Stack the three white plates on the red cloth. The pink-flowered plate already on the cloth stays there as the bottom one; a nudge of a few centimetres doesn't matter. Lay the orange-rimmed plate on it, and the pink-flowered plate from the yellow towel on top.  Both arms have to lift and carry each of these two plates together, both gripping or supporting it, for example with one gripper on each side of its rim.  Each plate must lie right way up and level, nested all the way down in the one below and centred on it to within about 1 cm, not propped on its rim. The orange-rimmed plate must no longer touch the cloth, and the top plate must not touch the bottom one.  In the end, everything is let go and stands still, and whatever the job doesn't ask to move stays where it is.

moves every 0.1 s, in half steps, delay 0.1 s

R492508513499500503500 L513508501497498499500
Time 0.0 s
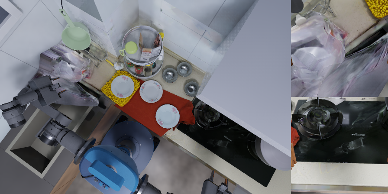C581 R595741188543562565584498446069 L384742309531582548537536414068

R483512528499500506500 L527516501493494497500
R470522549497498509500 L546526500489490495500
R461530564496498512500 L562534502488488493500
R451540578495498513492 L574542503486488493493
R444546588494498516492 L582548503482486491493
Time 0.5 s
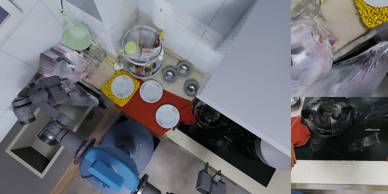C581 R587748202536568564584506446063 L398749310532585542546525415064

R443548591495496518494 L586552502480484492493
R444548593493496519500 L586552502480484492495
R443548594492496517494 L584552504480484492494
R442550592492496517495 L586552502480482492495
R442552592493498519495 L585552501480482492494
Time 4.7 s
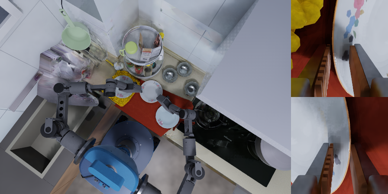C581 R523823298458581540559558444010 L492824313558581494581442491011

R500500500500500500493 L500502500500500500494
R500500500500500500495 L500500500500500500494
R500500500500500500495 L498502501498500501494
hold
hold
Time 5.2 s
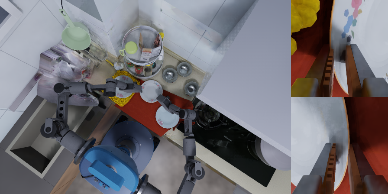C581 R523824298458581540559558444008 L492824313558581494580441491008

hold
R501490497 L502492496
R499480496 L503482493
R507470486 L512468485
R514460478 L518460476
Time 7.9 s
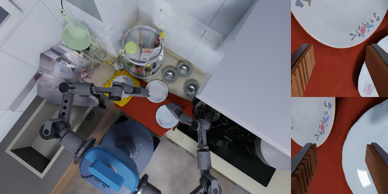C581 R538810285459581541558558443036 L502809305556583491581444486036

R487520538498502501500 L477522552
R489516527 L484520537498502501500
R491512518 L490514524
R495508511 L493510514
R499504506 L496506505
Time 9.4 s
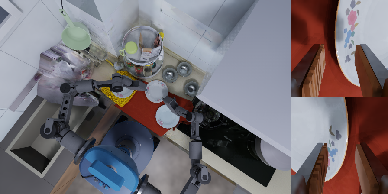C581 R533821296459581542556559442020 L499821315555583489582444484020

R491514508 L512512497
R494508506500500500494 L511510498500502500494
R495506503500500500495 L506508498500502500494
R498504501500500500491 L502504499500500500490
R500504500500500500491 L500502500500500500491
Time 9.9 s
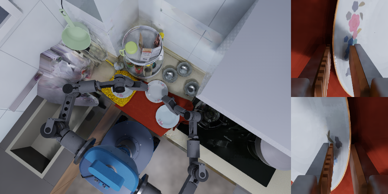C581 R532824297459581542556559441010 L502824315555583489581444484009

R500502500500500500493 L500502500500500500494
R500502500500500500495 L500500500500500500495
R500502500502498499495 L500500500500500500495
hold
hold
hold
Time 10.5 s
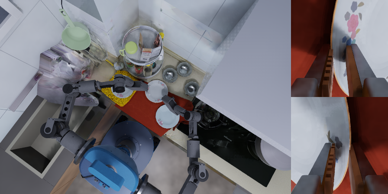C581 R532824298459581542555559441009 L502824315555583489582444485008

R500498500 L502498499
R498496501 L503496498
R498490501 L502490496
R497486499 L502486499
R498488501 L500488500
R500490500 L500490500
R500494500 L500494500
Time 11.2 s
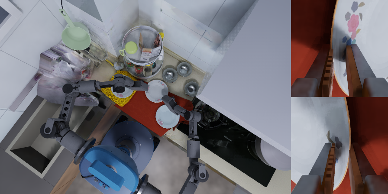C581 R532822298459581542555559441009 L502822315555583490582444485008

hold
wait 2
R502490496 L502488496
R503480493 L504478492
R510472479 L510470479
R514466467 L514464467
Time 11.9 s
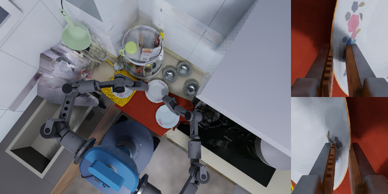C581 R532818296459581542555559441009 L502818314554583490582445485008

R528466448 L522466447
R534468432 L531470431
R543478421 L535478419
R545486412 L538484409
R545494409 L540494408
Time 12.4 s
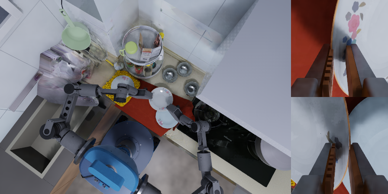C581 R540811279459581542556559441009 L509811296554583489582445486008

R545500409 L540500406
R540506420 L535506416
R535510431 L530510429
R525512447 L524512446
R519514461 L518512459
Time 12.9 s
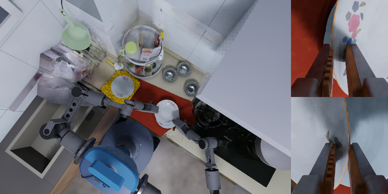C581 R549812256459581542556559441009 L519812273554583489582445485008

R513512472 L513510472
R508510483 L508508480
R503504493 L503504491
hold
hold
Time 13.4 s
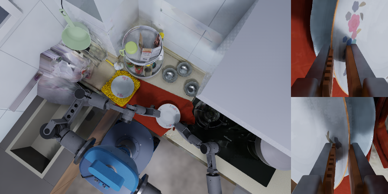C581 R551814252459581542556559441009 L521814269554584489582445485008

hold
R500506500 L502506499
R500510500 L502512499
R500516500 L502518499
R500520500 L500524500
R499518498 L500520500
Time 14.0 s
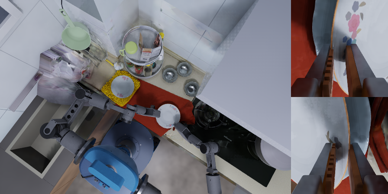C581 R551817252460581542556558441009 L521818269554583489582445485008

R500514500 L500514500
R502508499500500500514 L498508501500500500514
R501504497 L496506501
R504502495 L494504502500500500505
R507500496 L494500502
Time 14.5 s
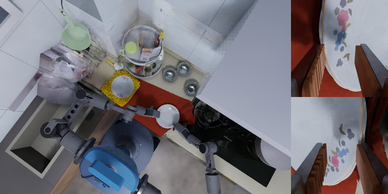C581 R551819251459581542557559443022 L521820269554583489582444483021

R507500496498502501509 L492498503500498500510
R506498494498502501509 L491498504500498500510
R505498497 L495500503
hold
hold
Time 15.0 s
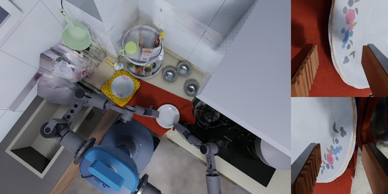C581 R552819250459581542557559442030 L519820269555583489581444483031

hold
R509488492 L485486503
R515474483 L473472506
R497452495502502503500 L458454521499502498500
R478436510505504504500 L446438531498504497500
R442442536509504506500 L427440556498502494500
R413452556510504508500 L410448567500504493500
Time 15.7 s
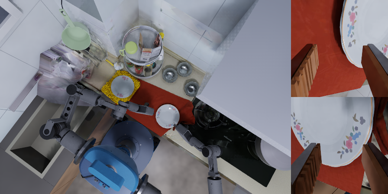C581 R549808251458579545554562442030 L508809274556582488580443482031

R398466564507502507505 L404464579498504494505
R394478569509502506505 L399478580497502495505
R389488568508502504500 L398486581497500495500
R389496565505500504500 L395492577498502494500
R392500565505500504500 L397498579
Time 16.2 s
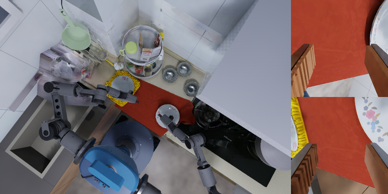C581 R522801268455573552547569445035 L482802293560579483575438478035

R392502565506502506500 L397502576498500497500
R391506564506502506500 L397506576497502495500
R390510562505500504500 L396508575498502497500
R390514562505500504500 L398512574498500497500
R394518564506502506500 L398516574497502495500
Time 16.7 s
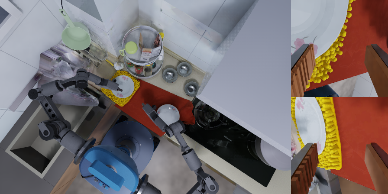C581 R494802287453568557543574448035 L454803313562576481572435475035

R403522556505500504500 L414520562
R419526545 L433522550
R440526536 L456526532
R455526526 L477528520
R471522515 L492522510
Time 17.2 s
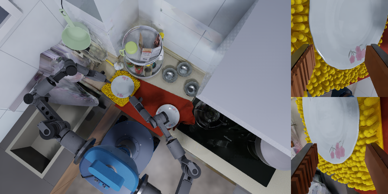C581 R474809300452565559542576450035 L435809327563575480571434475035

R487518509 L501516502
R495510503 L502508499
hold
hold
hold
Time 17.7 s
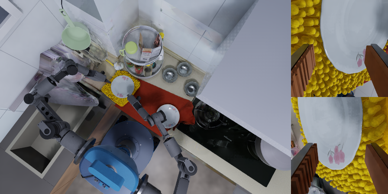C581 R471812302452565559541576450035 L435812328563575479571433476035

R498508501501502502493 L502508499500500500493
R495516503501502502493 L503516501500500500493
R493524504500500500492 L506524501500500500491
R492528503500500500493 L507530500500500500493
R491528504498500501493 L508528497500500500493
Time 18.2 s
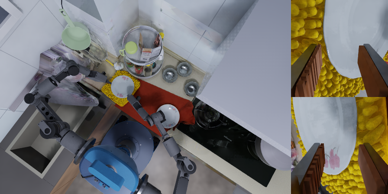C581 R470816302452565560541576450024 L436816327563574479570433476025

R490526507498500501495 L509524496500500500494
R488518511500500500495 L514518496500500500495
R487512513 L514514496
R491508508500500500494 L509510496500500500494
R493506504498500501495 L508508497500500500494
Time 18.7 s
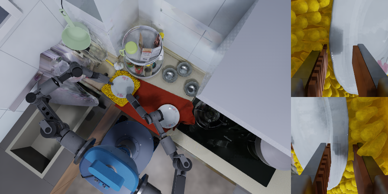C581 R468821305452565559541576450013 L439821327564574480570433476014

R497506502498500501491 L503506498498500501490
R499506498500500500491 L500504500498500501491
R499504498500500500494 L500502500500500500494
R500502500500500500495 L500500500500500500495
R502500499500500500495 L500500500500500500495
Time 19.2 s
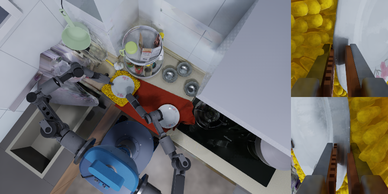C581 R467822306452564560540576449007 L440822327563575479571434476007

hold
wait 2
R502492499 L503490498
R505484497 L507482496
R516474492 L517476489
R524468486 L528470481
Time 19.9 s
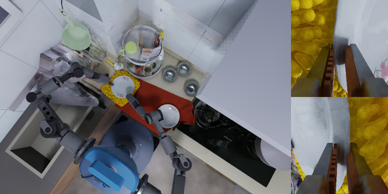C581 R468820305452565559539576449006 L440820326563575479571434476007

R545468474 L545468470
R562468463 L561466462
R582470457 L576470451
R591472449 L586474442
R596480445 L591478439
